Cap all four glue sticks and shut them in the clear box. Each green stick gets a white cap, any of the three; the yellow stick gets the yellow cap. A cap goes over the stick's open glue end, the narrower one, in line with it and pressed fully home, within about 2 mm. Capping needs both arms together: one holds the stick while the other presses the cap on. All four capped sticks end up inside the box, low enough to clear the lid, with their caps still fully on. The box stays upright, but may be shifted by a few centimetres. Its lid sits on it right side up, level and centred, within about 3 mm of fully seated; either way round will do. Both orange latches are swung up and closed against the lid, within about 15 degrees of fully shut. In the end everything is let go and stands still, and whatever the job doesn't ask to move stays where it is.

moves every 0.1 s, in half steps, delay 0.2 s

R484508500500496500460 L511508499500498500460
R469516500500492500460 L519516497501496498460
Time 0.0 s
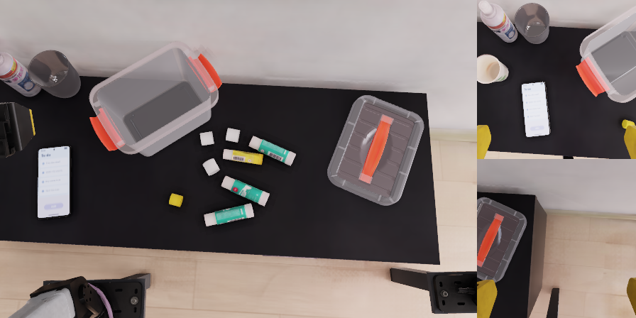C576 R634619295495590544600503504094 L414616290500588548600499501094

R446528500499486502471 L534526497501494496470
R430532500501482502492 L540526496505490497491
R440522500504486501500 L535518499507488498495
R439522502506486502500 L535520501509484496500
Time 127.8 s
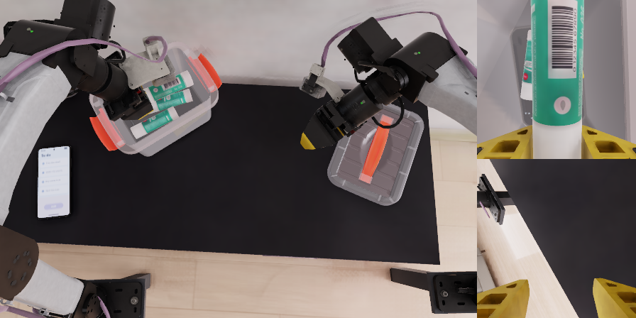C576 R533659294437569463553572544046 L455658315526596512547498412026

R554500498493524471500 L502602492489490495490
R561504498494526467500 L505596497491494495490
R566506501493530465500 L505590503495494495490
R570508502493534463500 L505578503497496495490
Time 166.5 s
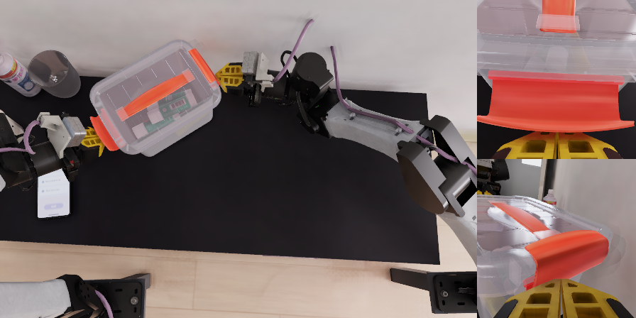C576 R488666332401496512513482598000 L432673301575545548556495417000

R486492482502496501500 L512438509515504500500
R483492479 L512444509515504498500
R480492474 L516448510513504497500
R477492469502494501500 L518454509511504497500
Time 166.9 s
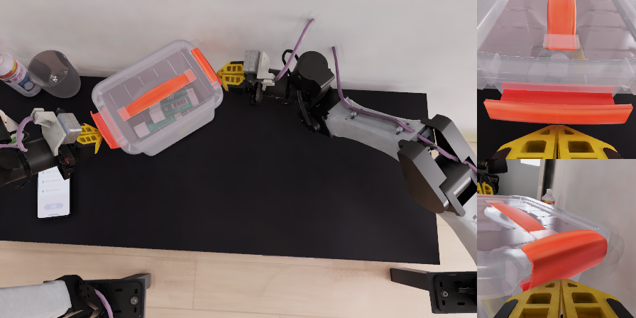C576 R489666332401496513513482598000 L432668302575545549556497417000

R474492464502492501500 L520454510511504497500
R472490464502492501500 L518454511513504497500
R470490459502490501500 L519452513515506498500
R467490454502490501500 L521452514515506498500
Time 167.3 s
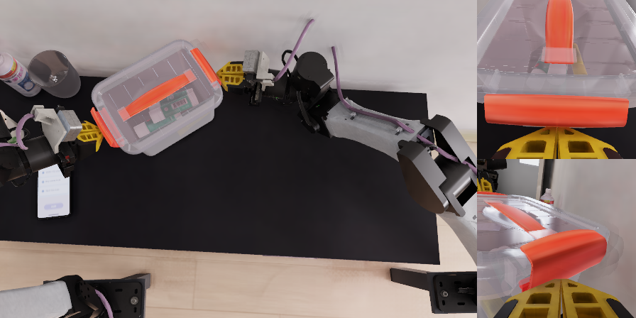C576 R488666332401496513514482597000 L433667302575545548556496417000

R465490451502490501500 L521452516517506498500
R465490451502490501500 L517456513515504498500
R467490452502488501500 L515456512517506498500
R467490452502488501500 L516456510519506499500
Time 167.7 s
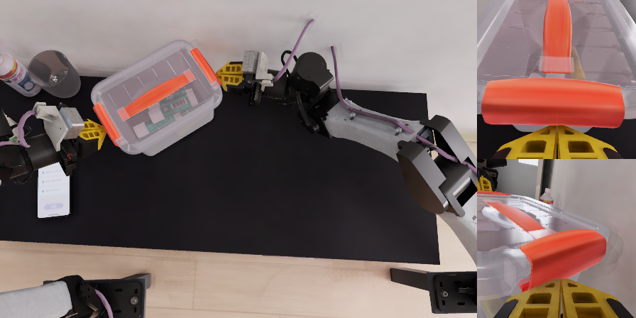C576 R488666332401496514515483597000 L434666303575545548556495417000

R467490452502488501500 L516456510519506499500
R467490452502488501500 L516456510519506499500
R467490452502488501500 L516456510519508499500
R467490452502488501500 L516456510521508499500
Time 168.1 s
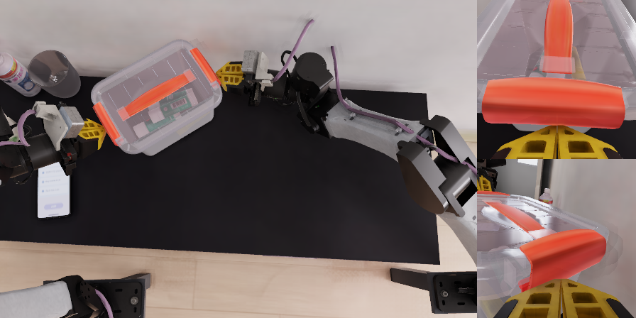C576 R488666333401496514515483597000 L434666303575545548556494418000

R469490452502488501500 L516456510521508499500
R485492471502492501500 L507474506513504499500
R499496487500496500500 L495488503506502500500
R516494494500498500500 L484494500502500501540
R533492501500500500500 L469496498500500500540
R545474493 L462478494500500500540
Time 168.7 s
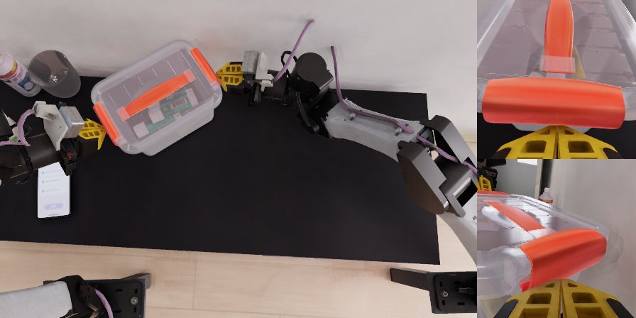C576 R488667332401497514515483598000 L434666303575546548556494418007

R552446491507502506500 L459460489504502501540
R552420477510504509540 L470434480506504500540
R552404468513504512540 L481418470504504499529
R547404465513504512540 L491414462503504497513
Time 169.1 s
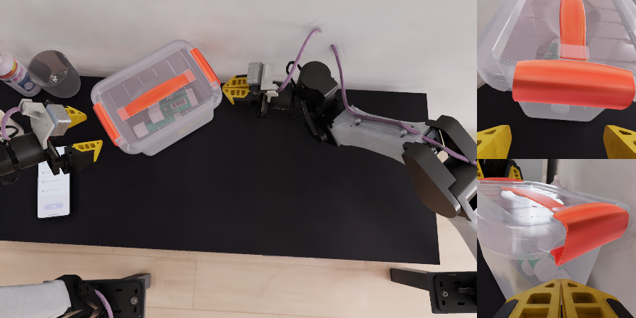C576 R492670326401502512511488599007 L428664303574547548558493419073

R542412466513504512540 L496408462505504497505
R536430474511506511540 L497412464505504497500
R531444475508506508529 L499420467505504495500
R524456481507506506512 L502434469505504495500
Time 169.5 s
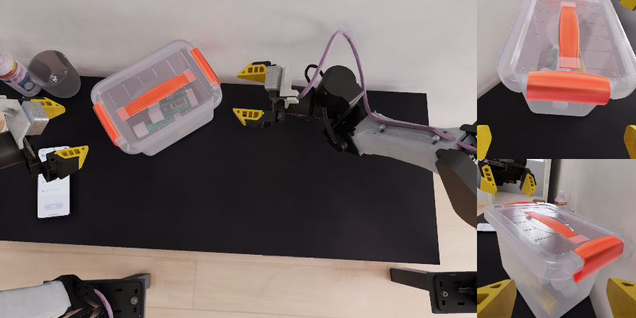C576 R499658319401500512512486598073 L424655300574548548557493418094

R520460489507506506505 L505442474505502495500
R514466502507506506500 L508454479507502498500
R511472511506508508500 L508460486509502498500
R510480515507508506500 L506466491509502498500
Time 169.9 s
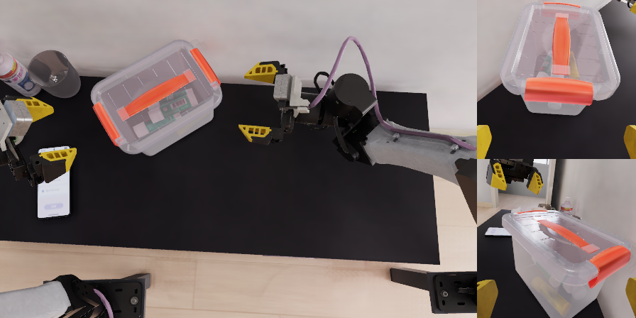C576 R502654313401499510510485598093 L423649297575548546556492418094

R510482515505508505500 L503468495509500498500
R510482515505508505500 L503470497509500498500
R510482517505508505500 L503472497509500498500
R508480517505508505500 L503472497509500498500
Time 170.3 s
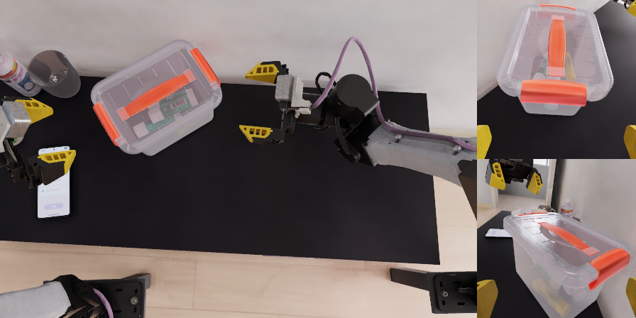C576 R502654313401499510511485598093 L423648296575548546556491417094

R508480515505508505500 L503472497511500499500
R508480515507508506500 L503472497511500499500
R508480515507506506500 L503472497511500499500
R508480515507506506500 L503472497509498498500
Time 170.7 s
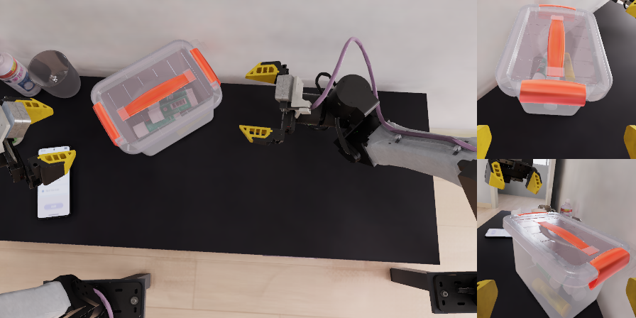C576 R502654313401499511511485598093 L423648296575548545556491417094

R510480517505506505500 L503472497509498498500
R510480517505506505500 L503472497509498498500
R508478517507506506500 L503472497509498498500
R508480517505506505500 L503472497509498498500
R510480517505506505500 L503472497509500498500
R510480517505506505500 L503474497509498498500
R510480517505506505500 L503472497509498498500
R508480517505506505500 L502472499509498498500
R508480517505506505500 L502474499508498500500
R508480515505506505500 L502472499508498500500
R508480515505506505500 L502472499509498498500
R508482515505506505500 L502472499510500501500
R508482515505506505500 L503474497510500501500
R508482515505506505500 L502472499510498501500
R508484515505506505500 L501472498508498500500
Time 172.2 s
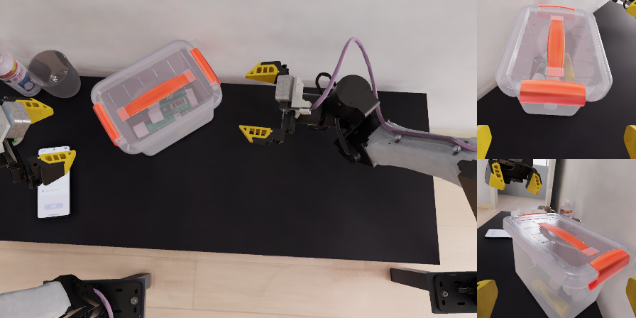C576 R502653312401498511511484598093 L423647296575548545556491417094

R508484517503506503500 L502474499509498498500
R508484517503506503500 L502474499511500499500
R508486517503506503500 L502474499508500500500
R508486515503506503500 L502474499508498500500
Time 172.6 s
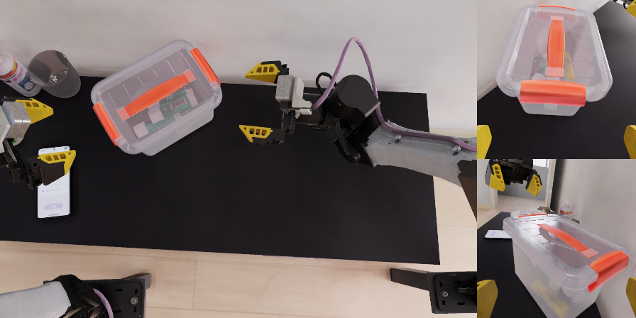C576 R502653312401498511511484598093 L423647296575548545556491417094

R508486515503506503500 L503474497509498498500
R508486515503506503500 L503474497509498498500
R508486515503506503500 L503474497508500500500
R508486515503506503500 L502474499508500500500
R507486512503506503500 L502474499509498498500
R504488509 L502474499509498498500
R504494507 L503474497509498498500
R504498507 L503474497508500500500
R503498505 L503474497508500500500
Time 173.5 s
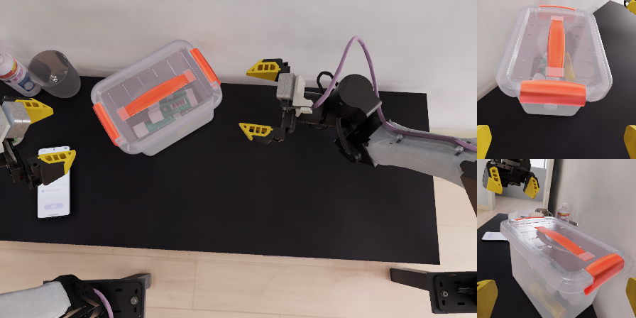C576 R502651313401497512513483598093 L423647296575548545556491417094

R503498505 L503474497509498498500
R503498505 L503474497509498498500
R503498505 L503474497509498498500
R503498505 L503474497508500500500
R503498505 L503474497508500500500
R503498505 L502476499508500500500
R503500503 L502478499507500498500
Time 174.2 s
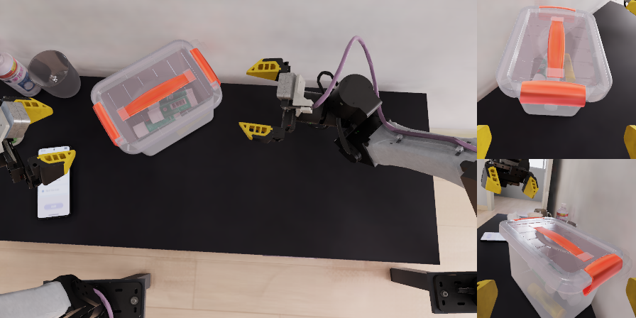C576 R502651313401497513513483598093 L423647296575547546556492417094

L501478498508500500500
L501478498506500500500
L501480498506500500500
L502480499506500500500
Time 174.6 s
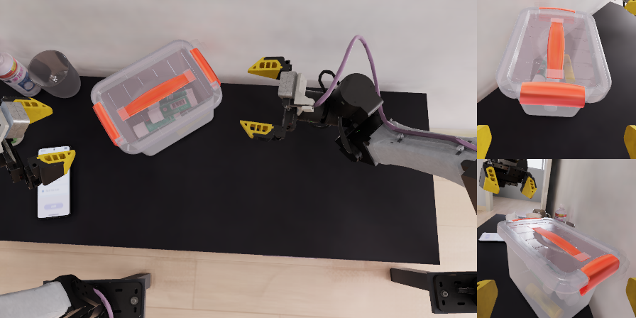C576 R503651314401496513514483598093 L423647296575547546556492417094

L502480499506500500500
L502480499506500500500
L502480499506500500500
L502480499506500500500
L502480499506500500500
L501482498506500500500
L501488498
L500494500
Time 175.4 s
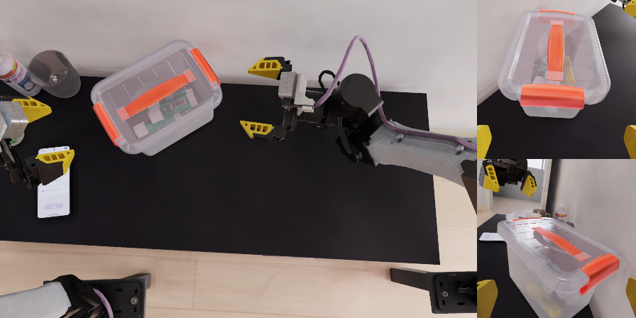C576 R503651314401496513514483598093 L423645296575546547556493417094

hold
hold
hold
hold
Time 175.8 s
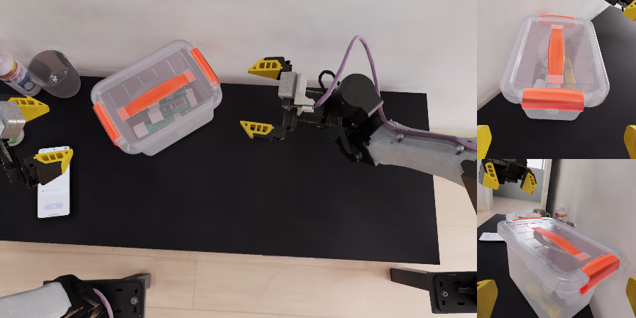C576 R503651314401496513514483598093 L423644296575546547556494417094

done
